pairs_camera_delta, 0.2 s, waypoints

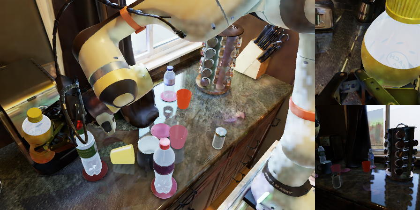R -323 92 584, -87 50 3, -43 -77 48, 62. Camera 749, 0 -75 -66

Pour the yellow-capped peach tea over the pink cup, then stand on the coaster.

position x=+56 y=-51 z=+6 rotation rx=+20.5 ry=-22.8 rz=+3.2 grip=-40
